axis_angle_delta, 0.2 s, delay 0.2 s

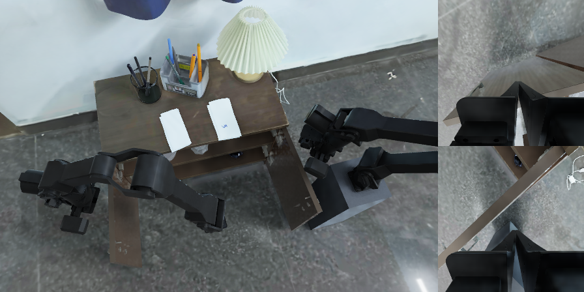R 115 -122 4, 12 12 -99, 77 -64 1, 0. L 131 556 6, 1 4 -100, 91 -41 -1, 0. Camera -165 266 900, 39 -11 -91, -26 -97 1

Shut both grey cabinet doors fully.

right position: 0.0 0.1 -0.5; rotation: 0.89 -0.41 -0.19 0.1
left position: 0.0 -0.2 -0.5
